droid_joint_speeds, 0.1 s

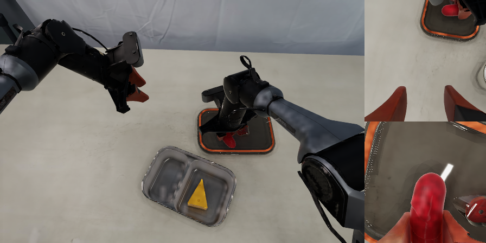R joints 26 128 -93 2 60 2, 389 -105 29, 0 0 -100, 40 -92 0, 28. L joints -10 109 -91 -35 63 79, 415 117 186, 20 -53 -83, -96 -27 -6, 37. Camera 64 2 648, 50 2 -86, 5 -100 0

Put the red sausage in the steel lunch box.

[0.04, -0.08, -0.06, 0.00, 0.07, 0.09, 0.78, 0.00, 0.00, 0.00, 0.00, 0.00, 0.00, 0.62]
